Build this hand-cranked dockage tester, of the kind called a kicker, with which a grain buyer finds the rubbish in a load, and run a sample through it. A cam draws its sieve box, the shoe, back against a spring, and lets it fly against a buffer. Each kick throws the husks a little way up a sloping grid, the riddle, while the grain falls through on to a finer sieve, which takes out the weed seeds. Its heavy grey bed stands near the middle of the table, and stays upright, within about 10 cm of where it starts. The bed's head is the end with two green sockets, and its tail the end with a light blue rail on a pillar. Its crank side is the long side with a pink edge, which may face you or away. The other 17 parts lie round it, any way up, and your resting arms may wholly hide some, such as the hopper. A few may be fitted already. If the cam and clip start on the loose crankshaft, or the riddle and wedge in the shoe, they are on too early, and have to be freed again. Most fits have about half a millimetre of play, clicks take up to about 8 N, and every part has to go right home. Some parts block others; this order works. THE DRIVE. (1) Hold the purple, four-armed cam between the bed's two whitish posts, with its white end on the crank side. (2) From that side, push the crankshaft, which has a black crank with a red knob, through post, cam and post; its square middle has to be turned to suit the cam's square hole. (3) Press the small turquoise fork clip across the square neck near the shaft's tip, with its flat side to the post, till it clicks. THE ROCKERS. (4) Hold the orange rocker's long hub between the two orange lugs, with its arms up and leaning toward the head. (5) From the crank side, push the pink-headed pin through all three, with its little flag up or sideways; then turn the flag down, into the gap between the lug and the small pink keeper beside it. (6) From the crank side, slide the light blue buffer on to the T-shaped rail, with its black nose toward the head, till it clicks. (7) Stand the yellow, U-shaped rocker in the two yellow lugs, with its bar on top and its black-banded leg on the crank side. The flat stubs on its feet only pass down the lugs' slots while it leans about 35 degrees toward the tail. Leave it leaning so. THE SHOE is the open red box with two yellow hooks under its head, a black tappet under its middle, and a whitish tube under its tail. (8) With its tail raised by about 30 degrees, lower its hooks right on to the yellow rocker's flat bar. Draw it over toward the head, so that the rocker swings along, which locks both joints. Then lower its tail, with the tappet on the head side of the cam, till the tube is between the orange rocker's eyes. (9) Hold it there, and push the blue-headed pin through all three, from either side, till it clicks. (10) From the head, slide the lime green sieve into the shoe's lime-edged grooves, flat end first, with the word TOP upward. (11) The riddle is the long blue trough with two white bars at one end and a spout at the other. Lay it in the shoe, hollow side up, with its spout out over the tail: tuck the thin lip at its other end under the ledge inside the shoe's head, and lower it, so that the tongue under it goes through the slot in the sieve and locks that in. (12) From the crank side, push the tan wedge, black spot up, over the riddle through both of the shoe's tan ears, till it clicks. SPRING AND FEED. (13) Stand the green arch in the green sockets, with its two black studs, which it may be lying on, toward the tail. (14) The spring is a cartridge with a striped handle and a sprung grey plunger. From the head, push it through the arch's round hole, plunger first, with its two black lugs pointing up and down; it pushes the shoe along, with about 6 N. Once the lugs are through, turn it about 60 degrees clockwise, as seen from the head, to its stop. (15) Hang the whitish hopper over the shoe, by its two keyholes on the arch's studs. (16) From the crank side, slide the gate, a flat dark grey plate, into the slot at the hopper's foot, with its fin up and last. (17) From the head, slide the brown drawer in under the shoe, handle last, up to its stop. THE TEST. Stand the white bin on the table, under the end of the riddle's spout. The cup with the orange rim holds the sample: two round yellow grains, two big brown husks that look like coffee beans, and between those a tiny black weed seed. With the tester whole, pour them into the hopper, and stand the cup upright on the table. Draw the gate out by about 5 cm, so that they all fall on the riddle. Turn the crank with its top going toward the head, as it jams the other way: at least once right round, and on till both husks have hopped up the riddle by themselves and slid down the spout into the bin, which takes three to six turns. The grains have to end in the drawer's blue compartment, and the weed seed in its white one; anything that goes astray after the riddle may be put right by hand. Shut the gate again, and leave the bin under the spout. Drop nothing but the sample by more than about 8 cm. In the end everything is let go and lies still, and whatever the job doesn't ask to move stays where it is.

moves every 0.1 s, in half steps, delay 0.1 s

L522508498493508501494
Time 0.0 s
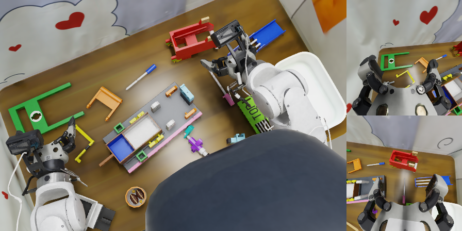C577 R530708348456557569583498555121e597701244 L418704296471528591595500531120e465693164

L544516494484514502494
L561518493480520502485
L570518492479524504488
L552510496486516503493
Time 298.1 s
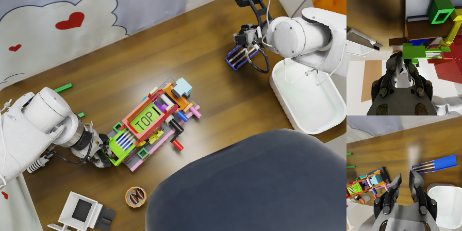C577 R543708356463584541591522536020e631631291 L457726273543585470572488568003e411623234

L506500507
L508500506
L510498508
L510498508
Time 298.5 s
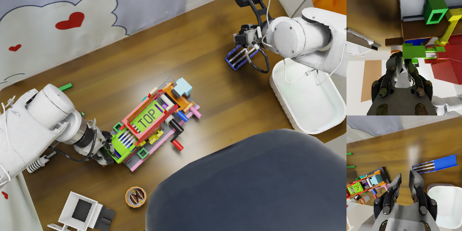C577 R543708356463584541591522536020e631631291 L459726275542586470572488568003e413622236

L510498508
L511498509
L511498509
L512498507
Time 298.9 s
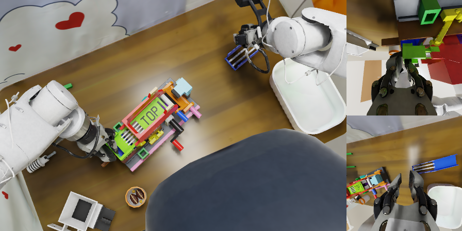C577 R543708356463584541591522536020e631631291 L460725277542586470572488568003e415622238

L511498509e512492514
L508500506e512490512
hold
hold
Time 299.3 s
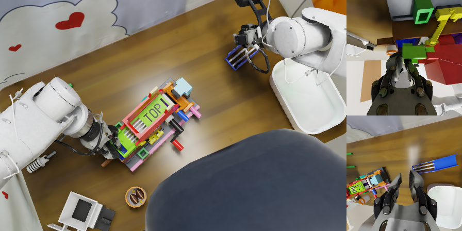C577 R543708356463584541591522536020e631631291 L462725279543585470572488568003e416621240

hold
hold
R506506502500490496500 L500500500500500500514
R514512504501482492500 L500500500500500500514
R522518509502476486500 L500498500500500500511
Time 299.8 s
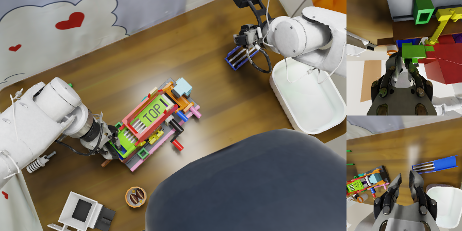C577 R544709356463584539589521541020e631631292 L462725278542586470572488568010e416621240

R526522511503470482500 L498496499
R527522513503470482500 L493482501
R526522511503470482500 L490470504
R525522513503468482500 L472460510507500503500
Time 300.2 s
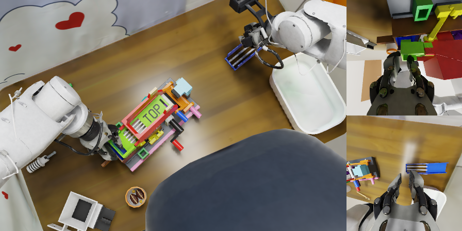C577 R548713357465588533581511558020e630631292 L463724278543585470572488568016e416620240

R527522513503468482500 L456454512513504505500
R527522513503472482500 L438462513521504511500e482450464
R524520510502474484500 L432472513525506513500e479452457
R517514507500480489500 L446482506518504510500
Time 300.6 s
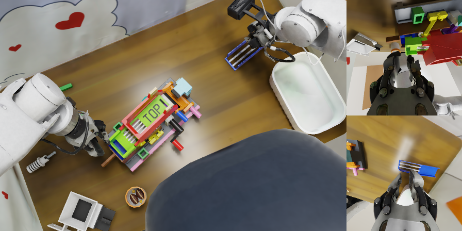C577 R554718359469591528566499575020e628630295 L455716281539589477574484565016e414612235

R518514510500480489500 L447484508520504510500
R520516510504476486500e492508508 L435484510525506513500
R517514507503482488500e496510505 L442484508522504509500
R516516504500480489505 L443484507520504508500
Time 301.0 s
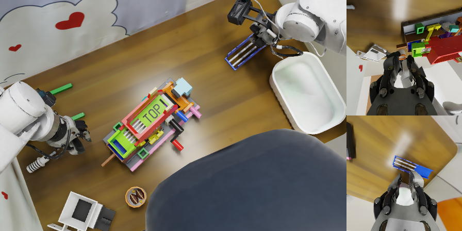C577 R558721361474594524550492586020e626630296 L441712283530595492579480558016e409607225

R520518508502474486505 L435484510525506513500
R517516507503482488500 L447486508520502510500
R517518505501478487500 L460488503515502506500
R522522509502470484500 L456490506517504507500
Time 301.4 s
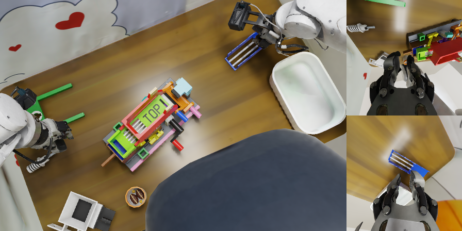C577 R562724362479595521534487593025e624630298 L431709285523597506583477552016e406604217

R527524513503468482500 L471494503511500505500
R527524509503468482500 L489498500
R527524509503470482500
R525526508501468481500
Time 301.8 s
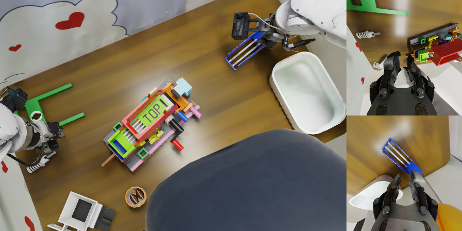C577 R568728365486597519509482598025e621630300 L427708286521597512584476549016e404604213

R526524511501468481500
R526524511503468482500e491512507
R527524509503468482500e491514505
R523526507501468483500
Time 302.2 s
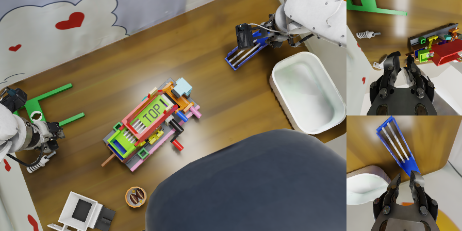C577 R573733367495598519482480596025e619631302 L426708286521597512583476550016e404604213

R522524509502468484505
R523522507502472484505
R516516502500482489500
R512512503501484492500
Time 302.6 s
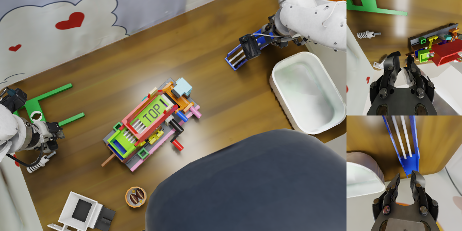C577 R578737369502598521460482590029e616632303 L426708286521597512583476550016e404604213

R514512504501484492500
R512514503499486491500e485490509
R512512503499486491500e483488510
R508504506502490494500
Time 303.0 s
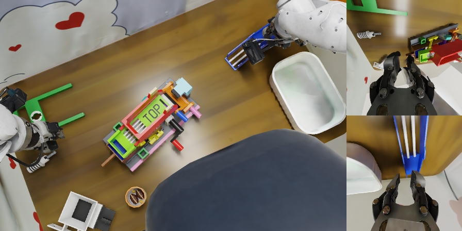C577 R580739370505598521451484586029e615632304 L426708286521597512583476550016e404604213

R508504506502492494500
R509506504500488494500
R507508503500490494500
R504504502e489490506
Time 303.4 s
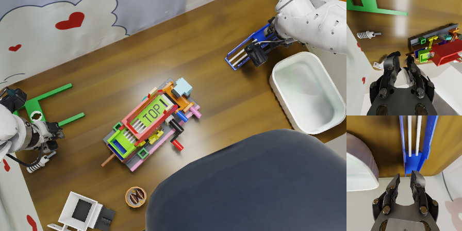C577 R582740371508597523443486581029e613631305 L426708286521597512583476550016e404604213

Re491490505
hold
hold
hold
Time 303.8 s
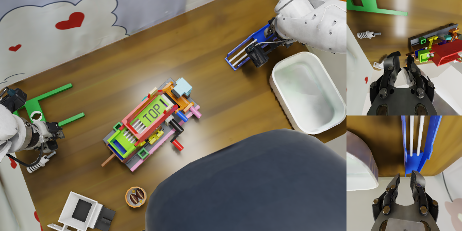C577 R582740371509597523442486580029e612630306 L426708286521597512583476550016e404604213

hold
hold
hold
hold
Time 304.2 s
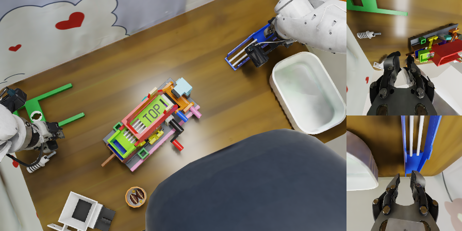C577 R582740371509597523442486580029e612630306 L426708286521597512583476550016e404604213

hold
hold
hold
hold
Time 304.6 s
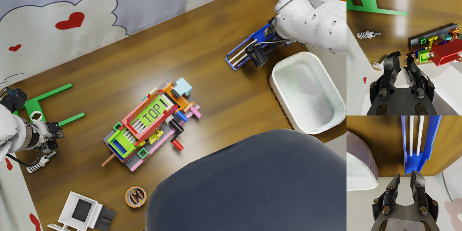C577 R582740371509597523442486580029e612630306 L426708286521597512583476550016e404604213

hold
hold
hold
hold
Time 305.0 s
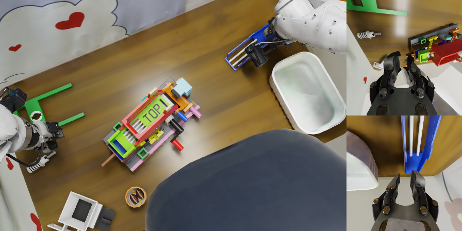C577 R582740371509597523442486580029e612630306 L426708286521597512583476550016e404604213

hold
hold
hold
hold
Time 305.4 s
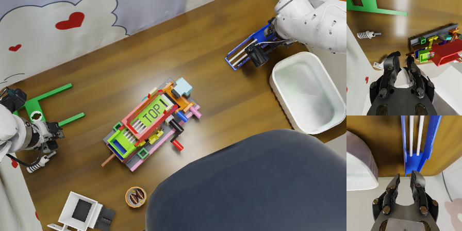C577 R582740371509597523442486580029e612630306 L426708286521597512583476550016e404604213

hold
hold
hold
hold
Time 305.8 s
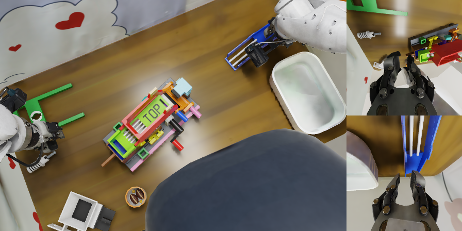C577 R582740371509597523442486580029e612630306 L426708286521597512583476550016e404604213

R501514503
R500526506
R502530505
R504518502
